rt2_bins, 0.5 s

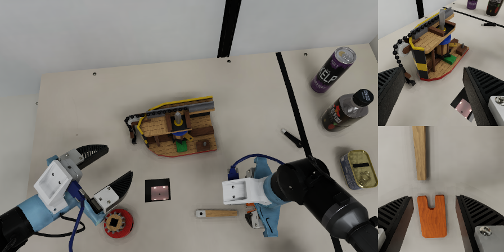R 180 -192 51, -3 16 -99, 99 -9 -4, 52. L 281 104 155, 57 -71 -41, -78 -62 0, 71. Camera 121 -39 710, 38 -4 -92, -11 -99 0

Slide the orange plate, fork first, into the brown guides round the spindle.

0 125 100 125 138 120 133 74 128 128 128 128 128 128 63
